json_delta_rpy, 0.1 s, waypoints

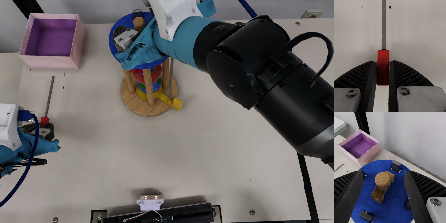R 400 0 289, 67 49 -56, 59 -81 0, 58. L 286 273 47, 61 -3 -79, -8 -100 -2, 16. Camera 118 -34 622, 33 -2 -94, -4 -100 1

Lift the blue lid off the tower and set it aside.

{"right": {"position": {"x": -0.3, "y": 1.7, "z": 1.9}, "rotation": {"roll": 0.5, "pitch": -0.5, "yaw": 0.2}, "grip": 0.19}, "left": {"position": {"x": 0.0, "y": 0.0, "z": -22.0}, "rotation": {"roll": -2.4, "pitch": 4.7, "yaw": 2.5}, "grip": 0.00}}
